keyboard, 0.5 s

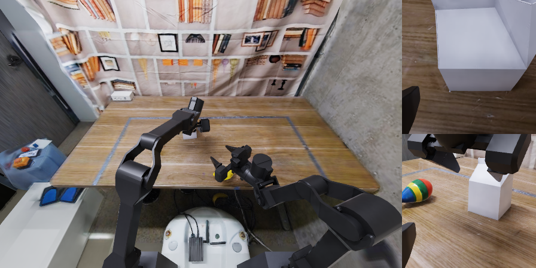R 78 510 386, -65 11 75, 76 1 65, 86. L -63 532 557, -10 76 64, 99 1 14, 86. Camera 641, 0 72 70, 100 1 0

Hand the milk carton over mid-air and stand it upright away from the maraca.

L> a2 f21 w21
